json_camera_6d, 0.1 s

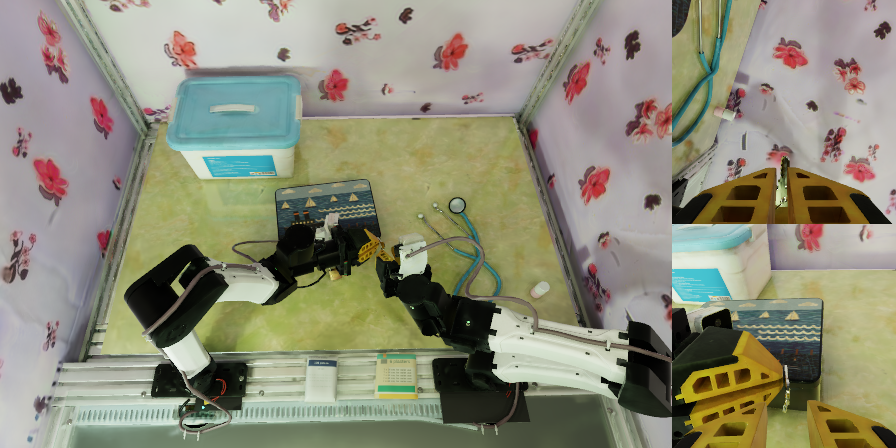R 110 61 859, -34 -61 72, 94 -23 25, 19. L 83 39 892, 94 -24 25, -1 -76 -65, 4. Camera 960, 0 -49 -87
{"right": {"position": [0.110, 0.061, 0.859], "rotation": [-0.011, -0.761, -0.648, 0.942, -0.226, 0.249], "gripper": 0.019}, "left": {"position": [0.083, 0.039, 0.892], "rotation": [-0.346, -0.606, 0.716, -0.014, -0.760, -0.650], "gripper": 0.004}}

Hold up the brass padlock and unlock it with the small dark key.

{"right": {"position": [0.105, 0.058, 0.870], "rotation": [-0.021, -0.756, -0.654, 0.933, -0.250, 0.259], "gripper": 0.018}, "left": {"position": [0.083, 0.039, 0.892], "rotation": [-0.346, -0.607, 0.716, -0.012, -0.760, -0.650], "gripper": 0.000}}
